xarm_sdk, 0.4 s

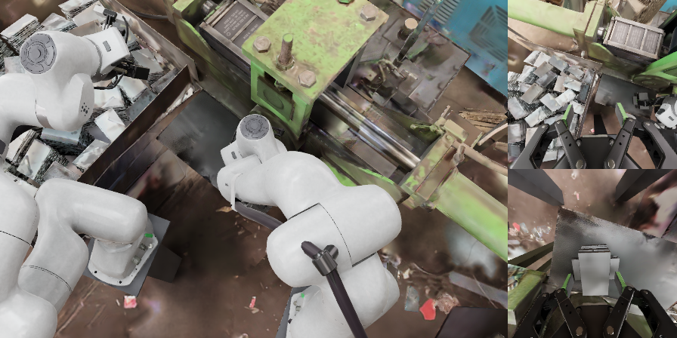R 310 22 49, 0 0 -100, 0 100 0, 88. L 347 363 389, 47 -2 -88, 1 -100 3, 88. Camera -65 -118 1379, 27 10 -96, 36 -93 0
right.set_servo_cartesian([309.7, 22.2, 49.4, -179.8, -0.1, -179.9])
right.set_gripper_position(850)
left.set_servo_cartesian([346.8, 363.5, 389.0, 178.3, -28.2, 1.5])
left.set_gripper_position(850)

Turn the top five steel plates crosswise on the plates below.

right.set_servo_cartesian([311.6, 24.2, 47.3, -179.9, 0.1, -180.0])
